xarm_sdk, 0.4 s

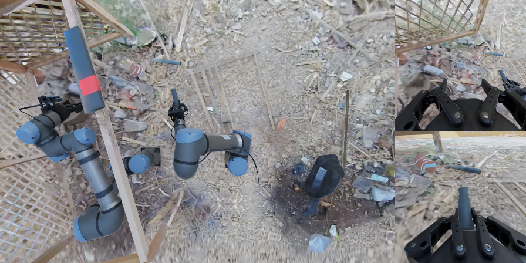R 393 106 14, 79 23 -57, 28 -96 0, 35. L 376 530 431, 48 1 -88, 0 -100 -1, 88. Camera 301 -201 1341, -8 12 -99, 0 -99 -12
right.set_servo_cartesian([392.6, 105.7, 13.7, -180.0, -55.3, 16.0])
right.set_gripper_position(343)
left.set_servo_cartesian([376.3, 530.3, 431.1, -179.5, -28.6, -0.1])
left.set_gripper_position(850)

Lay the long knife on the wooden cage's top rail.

right.set_servo_cartesian([392.5, 106.2, 21.9, -180.0, -55.3, 16.0])
right.set_gripper_position(1)
